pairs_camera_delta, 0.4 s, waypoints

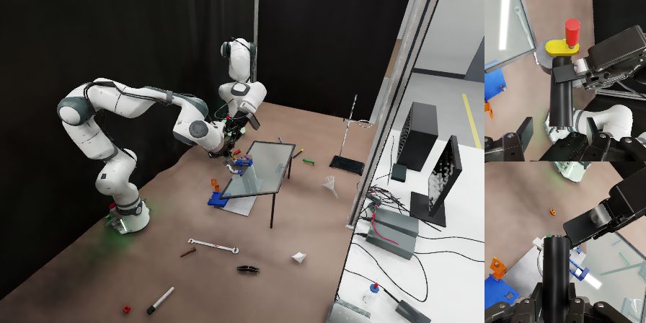R -75 -43 1328, 25 22 94, 84 -53 -10, 32. L -83 -99 1367, -54 82 -19, -36 -43 -83, 65. Camera 1122, 0 -80 -60

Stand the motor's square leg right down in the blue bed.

R: position x=+0 y=+0 z=+0 rotation rx=+0.1 ry=+0.0 rz=+0.0 grip=-32 | L: position x=-3 y=+7 z=-4 rotation rx=+0.1 ry=-0.3 rz=-0.9 grip=-1
